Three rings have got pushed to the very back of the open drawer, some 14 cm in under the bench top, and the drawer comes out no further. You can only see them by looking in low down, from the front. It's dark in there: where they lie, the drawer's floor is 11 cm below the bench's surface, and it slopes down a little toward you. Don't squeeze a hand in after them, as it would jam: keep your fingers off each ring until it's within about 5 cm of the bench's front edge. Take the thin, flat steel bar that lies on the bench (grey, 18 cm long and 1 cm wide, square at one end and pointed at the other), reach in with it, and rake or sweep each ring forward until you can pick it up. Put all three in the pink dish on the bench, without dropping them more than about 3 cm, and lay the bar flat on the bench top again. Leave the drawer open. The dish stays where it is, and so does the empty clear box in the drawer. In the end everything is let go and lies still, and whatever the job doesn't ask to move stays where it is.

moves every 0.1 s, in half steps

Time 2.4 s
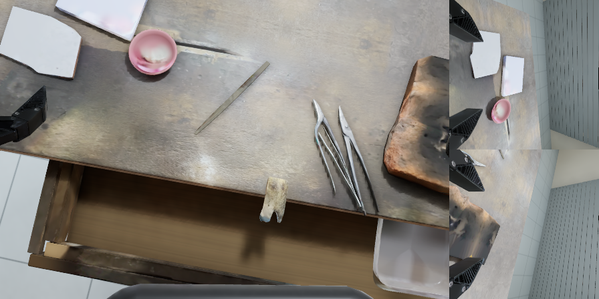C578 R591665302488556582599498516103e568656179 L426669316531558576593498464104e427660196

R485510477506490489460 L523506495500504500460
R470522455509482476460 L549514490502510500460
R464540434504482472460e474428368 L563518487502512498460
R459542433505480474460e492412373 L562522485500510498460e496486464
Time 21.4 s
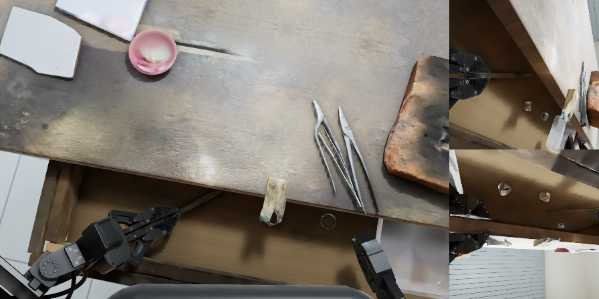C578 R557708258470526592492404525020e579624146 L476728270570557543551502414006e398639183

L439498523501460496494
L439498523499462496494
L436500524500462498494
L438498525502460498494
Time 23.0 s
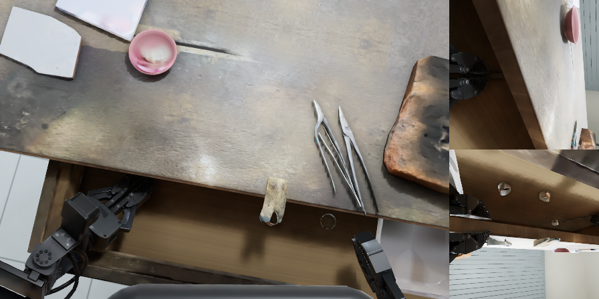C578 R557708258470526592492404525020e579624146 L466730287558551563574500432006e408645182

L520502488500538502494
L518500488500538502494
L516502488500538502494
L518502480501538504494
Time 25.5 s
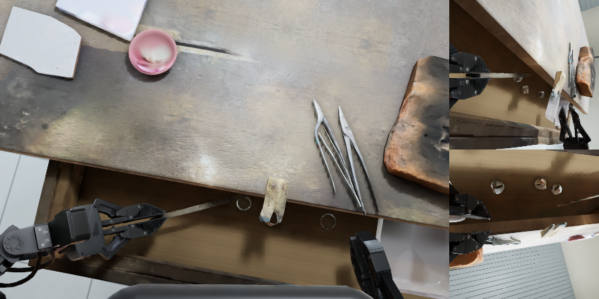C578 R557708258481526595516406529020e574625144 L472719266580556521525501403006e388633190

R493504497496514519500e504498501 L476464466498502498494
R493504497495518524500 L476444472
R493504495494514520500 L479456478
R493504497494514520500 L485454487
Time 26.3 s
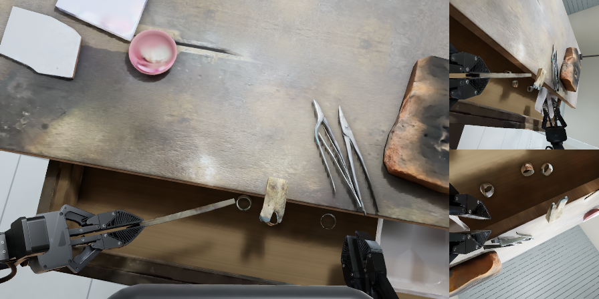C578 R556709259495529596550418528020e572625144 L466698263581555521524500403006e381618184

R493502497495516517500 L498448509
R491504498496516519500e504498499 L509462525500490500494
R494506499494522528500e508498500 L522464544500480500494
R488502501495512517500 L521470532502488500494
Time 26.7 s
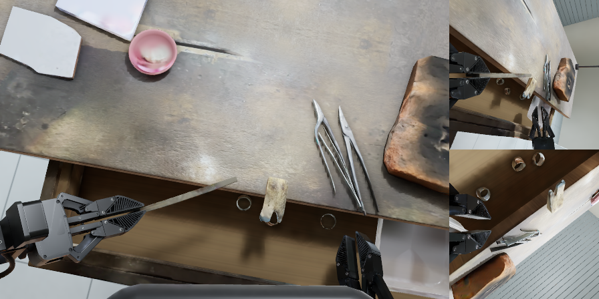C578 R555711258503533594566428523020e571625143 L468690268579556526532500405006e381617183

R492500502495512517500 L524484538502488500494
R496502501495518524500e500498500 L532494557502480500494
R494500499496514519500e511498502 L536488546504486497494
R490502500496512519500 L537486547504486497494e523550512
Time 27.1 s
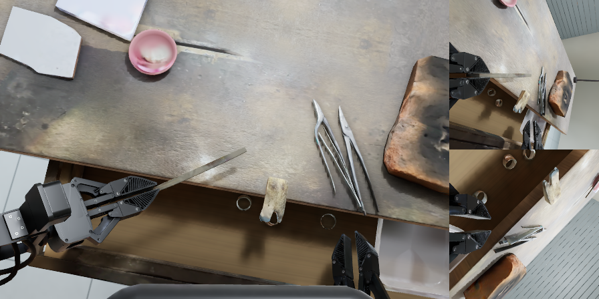C578 R555711258508537593577439518020e570625143 L473690276575556535542501409006e383622185

R492504502495518524500 L539490559502480498494e530562516
R492504502495514517500 L537486551501484496494
R490506502496514519526e508506507 L537484551504486497494
R491514504495520524526e510512510 L539488561502480500494
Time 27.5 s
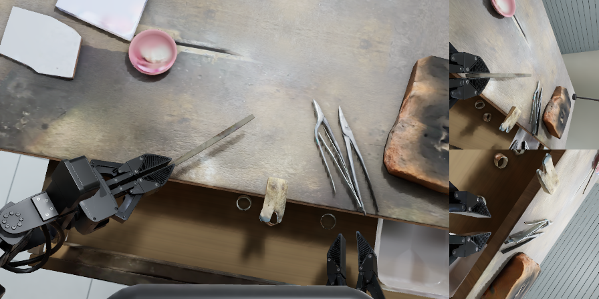C578 R554713258514542590587452509032e568626143 L479690287569557545554500416006e388633188

R485508507495512517519 L539484549504486497494
R486508509496514519507 L542482553505486495494
R489514508495520526500 L539490561502480498494
R489512508496516519500e509516512 L537486549502484498494
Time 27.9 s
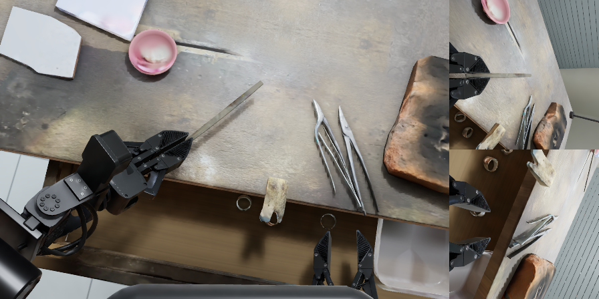C578 R552716259517548586594466500045e566628144 L486689296563557553564500423006e396644194

R490514510496516519500e517518515 L537494549504484497494
R485516515495516526500 L535512550502482498494
R490508510497512517500 L527510533502488498494
R494508509497514517500e506514511 L516516519
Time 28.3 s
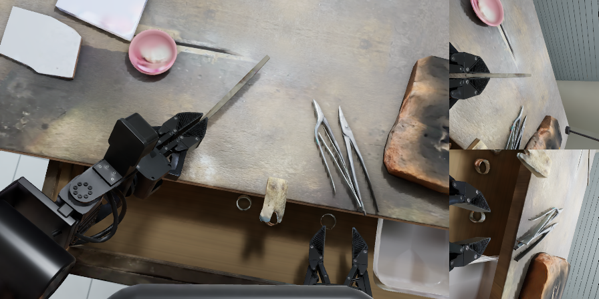C578 R551719261520554582597480490045e567631146 L491691304558555560571501430006e404651198

R491514508496516521500e511516514 L508530511
R488508513497512517500 L506536507
R493504508498508509500 L505518503
R495504505498508509500e515510511 L502514502
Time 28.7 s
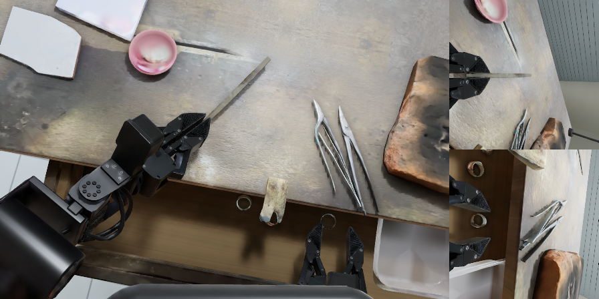C578 R550721262521558579598490482045e567633148 L492696305558555560571501430006e406652198

R495506505498508511500e521512514 L502516502
R494504509500504508500 L502520500
R495504505500506508500 L502516500
R496504503500506508500 L502512500
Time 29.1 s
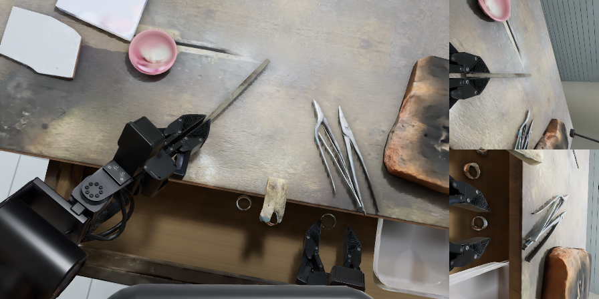C578 R549723263520560577597496478045e569635150 L492699305558555560571502430006e406652198

R497504505499506506500e515508511 L502512500e511504494
R499504504497506507500e521510514 L502512500e511504494
R493502506499502506500 L502512500
R496500503 L500508500
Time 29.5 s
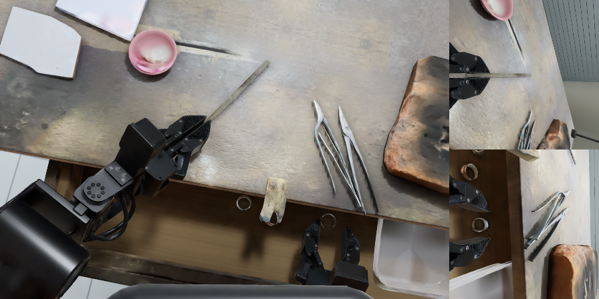C578 R549724263521562576597499474045e571636151 L492701306558555560571502430006e407652197

hold
hold
hold
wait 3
R502514508 L502502498498500498514
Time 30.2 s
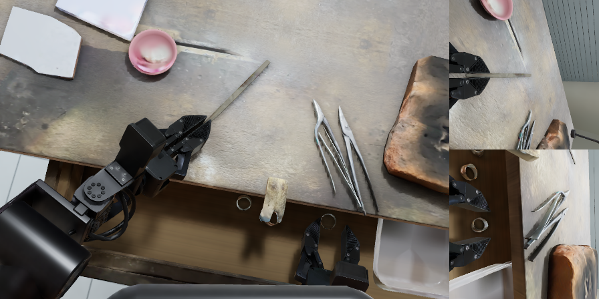C578 R549724263520562576597500474045e571636152 L492701305558555560571501430007e407652197

R505528515 L502502498498500498512
R507520513 L498502500500500500509
R509516512 L496500503
R508520511e515516521
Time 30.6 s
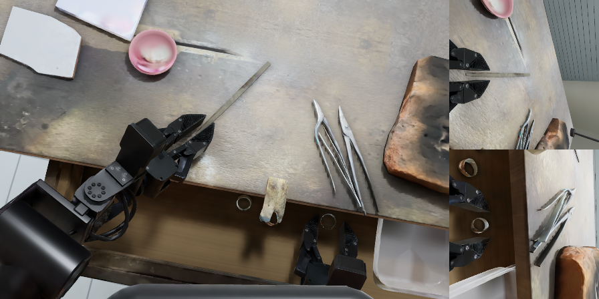C578 R549729266520562576597500474045e570639154 L493701305559555560571500430016e407653197

R509520512e519518523
R504512509
R501504504500500500460 L498494500
R500502500500500500460 L498490500
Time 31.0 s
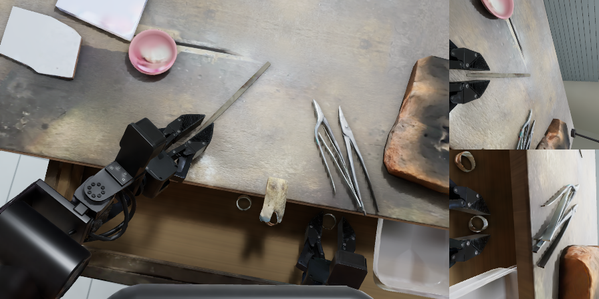C578 R550731267520562576597500474031e572641157 L492701305558555560571501430016e407653197

R500500500500500500465 L500484502
R500500500500500498473e514502507 L502480502
R500500500500500498473e516502509 L504478501
R498500500500498500473 L504482501
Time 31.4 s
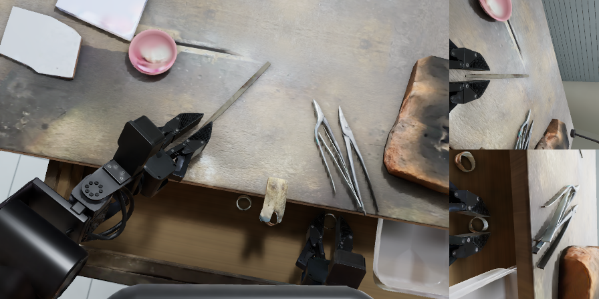C578 R550731267521562576597500474028e574642158 L492699305558556560571501430016e407652197

L504488501
L502492502
L502492502
L504492501
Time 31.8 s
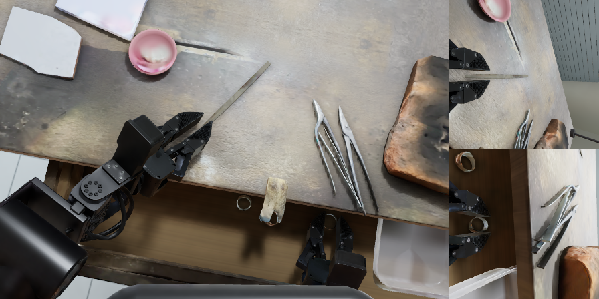C578 R550731267521562576597500474028e574641158 L492699305558556560572501430016e407652197

L504492501
L504494499
L502496500
hold
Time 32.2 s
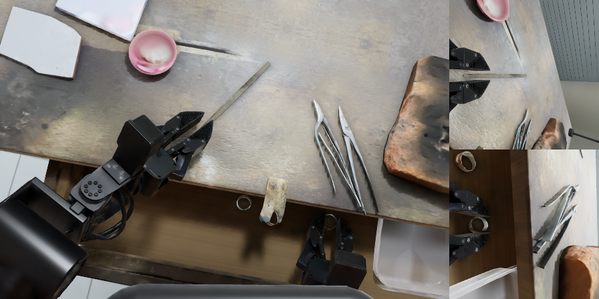C578 R550731267521562576597500474028e574641157 L492698305558555560571501430016e407652198

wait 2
R485462477 L498454502
R467426452 L496408503
R465422450500496502490 L476412521504502499500
R474432465500492502490 L456448534
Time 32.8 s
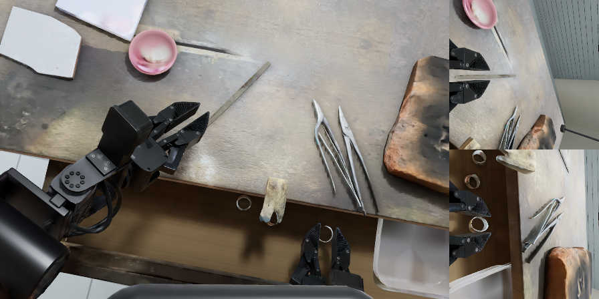C578 R545718260519561577597500476028e577634152 L489685306559555559570500429016e405652200

R483432477502492500490 L440472537501502504500
R488456484e506468478 L460480525
R492454491500492500490e511468483 L456486532
R495438497502490500490 L447492532498502502500
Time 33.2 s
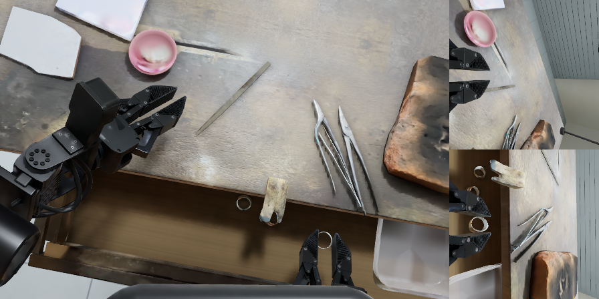C578 R542706258515560578598500481028e581627148 L480682311560556557569500428016e402651203

R496424501504488499490 L433496541
R498452498502490498490 L453496530
R491454508502488498490 L453498528500502502500
R481444516504484499490 L443496532
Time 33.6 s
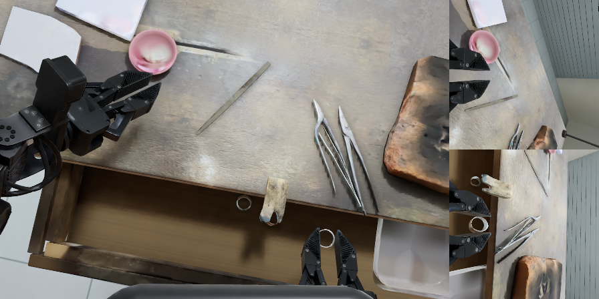C578 R540695259508559580600500490028e587622148 L470681317561557555567500426016e398648206

R477430525506484501490 L428496544499500504500e482492522
R487458515502490500490e511490502 L455498528e493498516
R477476527502488500490 L455494530500500502500
R462486543500484498490 L445496532
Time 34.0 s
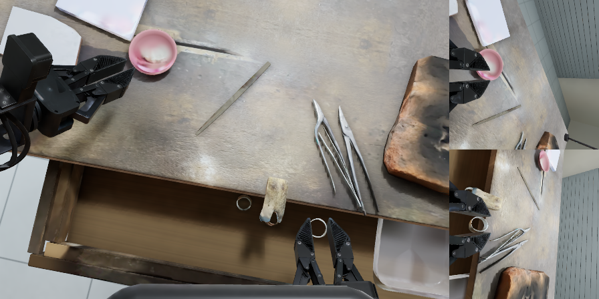C578 R535688263499559581600500501028e590622150 L460680323561558554566500425016e394647209

R453478559502484500490 L429494542500502502500
R471480545504490501490 L452496526
R471486545504492501490 L451496529499500504500
R459496549502488500490 L447496532
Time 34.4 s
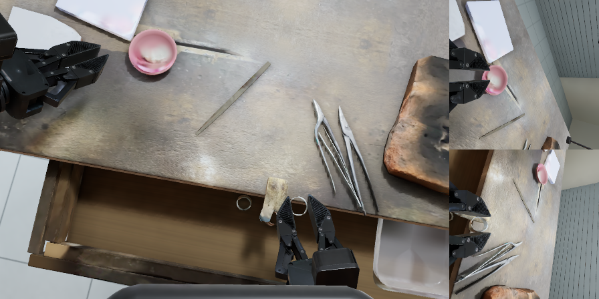C578 R527687272492559580599499510028e587632156 L450680328561559552565500424016e390644213

R452490563504486501490 L433492543500502502500
R469490545504490501490 L455496528
R469492545502490502490 L451496529498500502500
R457500550500486500490 L445494532
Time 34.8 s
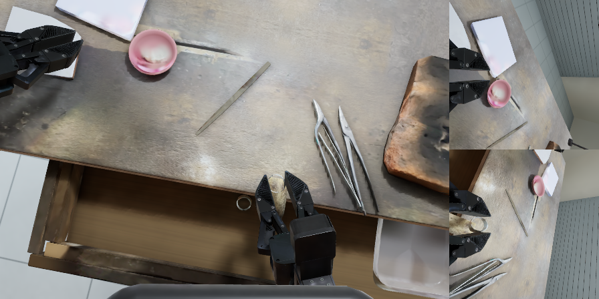C578 R519687281484559579598500520028e583643164 L440679334562560550563499423016e387641218

R454492565504486499490 L433492541501500504500e489488533
R469492545504492501490 L455494528
R469492545502492502490 L455494530500500502500
R457500550500486500490 L446494534498504500500
